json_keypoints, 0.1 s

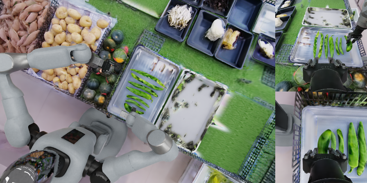R 312 -206 0, 13 13 -98, 99 3 13, 38. L 516 -4 227, 10 -56 -83, -99 -5 -9, 39. Camera 392 -215 1354, 6 2 -100, 44 -90 0
{"right": {"points": [296.6, -222.3, 118.3, 283.0, -207.2, -3.5, 340.6, -205.4, 4.2]}, "left": {"points": [504.1, 62.8, 326.4, 487.0, -5.5, 224.8, 545.8, -2.3, 230.0]}}

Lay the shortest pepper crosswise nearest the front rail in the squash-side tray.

{"right": {"points": [297.1, -223.0, 83.3, 302.4, -207.0, -35.9, 322.2, -206.4, -33.3]}, "left": {"points": [504.2, 62.7, 326.6, 487.1, -5.5, 225.0, 545.9, -2.3, 230.2]}}
